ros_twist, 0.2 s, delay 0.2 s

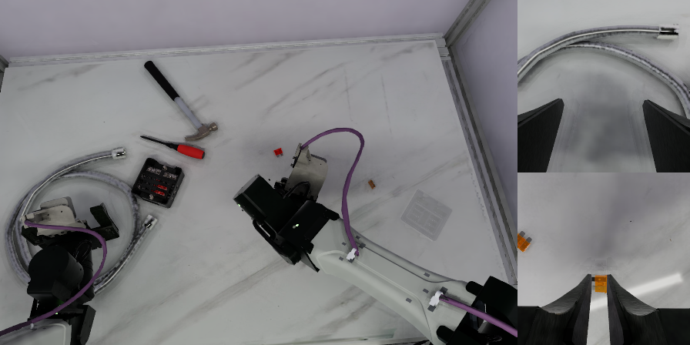R 315 -92 42, 55 -17 -82, -39 -92 -7, 17. L 346 329 46, 94 23 -26, 22 -97 -8, 84. Camera 142 -10 763, 34 -4 -94, -8 -100 1

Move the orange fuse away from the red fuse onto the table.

right_twist: {linear: {x: -0.004, y: -0.006, z: -0.031}, angular: {x: -0.06, y: 0.06, z: -0.01}}
right_gripper: {position: 0.010}
left_twist: {linear: {x: 0.000, y: 0.000, z: 0.000}, angular: {x: 0.00, y: 0.00, z: 0.00}}
left_gripper: {position: 0.084}
